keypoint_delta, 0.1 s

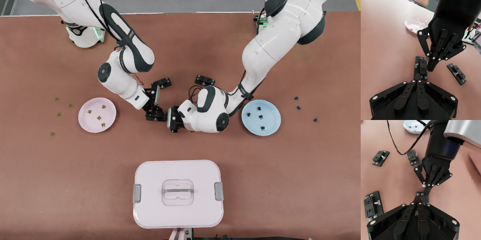R -124 981 413, 46 89 -3, -9 1 -100, 3. L -94 1010 379, -66 69 30, 9 -33 94, 0. Camera 1034, -2 94 35, 100 2 0

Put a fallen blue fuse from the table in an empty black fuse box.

R502506497500501493501500502 L496506496497501494498498502
